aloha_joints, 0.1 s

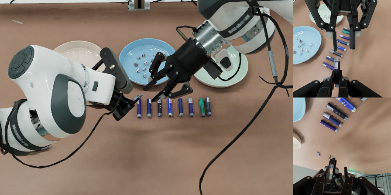R joints 33 34 -3 -100 65 117 43, 473 -28 152, -36 70 -62, -83 -54 -14, 36. L joints -23 27 -29 -124 -53 183 73, 461 35 117, 26 -54 -80, -91 -42 -1, 12. Camera -8 -2 854, 55 -1 -83, -1 -100 1
[-0.394, 0.469, -0.508, -2.166, -0.924, 3.187, 1.279, 0.14, 0.572, 0.594, -0.049, -1.742, 1.130, 2.042, 0.742, 0.40]

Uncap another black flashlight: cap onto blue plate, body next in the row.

[-0.372, 0.488, -0.533, -2.147, -0.933, 3.187, 1.293, 0.00, 0.573, 0.649, -0.034, -1.691, 1.169, 2.067, 0.750, 0.41]
